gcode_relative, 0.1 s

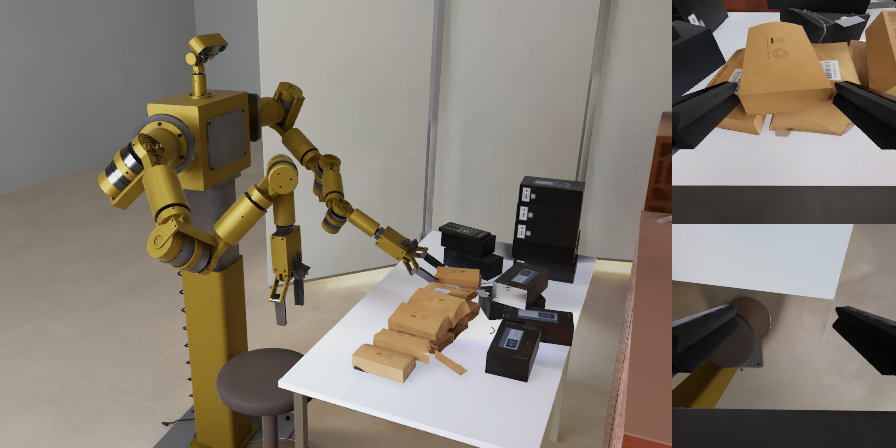R 441 -458 127, 3 2 -100, -1 -100 -2, 91. L 712 68 48, 86 2 -51, 1 -100 -2, 91. Camera 1022 -1741 879, -32 88 -34, 94 34 0

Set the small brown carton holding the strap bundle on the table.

T2 G91 G1 X-1.3 Y-0.1 Z-2.3 A0.2 B0.0 C-0.2 S79.4
